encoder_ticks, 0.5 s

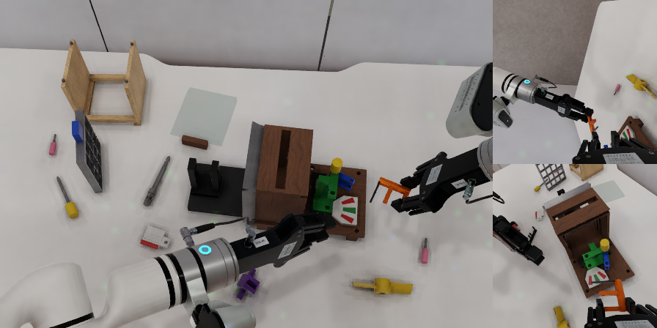R joints 48 81 -125 -53 -77 -67 127, 398 -161 111, 7 48 -88, 89 -43 -16, 37. L joints -21 -95 151 79 -17 19 65, 329 -37 141, 43 -85 -30, -24 21 -95, 23. Camera 94 51 776, 46 2 -89, 4 -100 0
2598,2969,621,1446,1169,1291,3495,37,1805,966,3763,2947,1850,2262,2789,23

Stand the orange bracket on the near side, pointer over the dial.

2593,2978,649,1460,1229,1199,3345,24,1766,877,3782,2782,1855,2403,2777,23
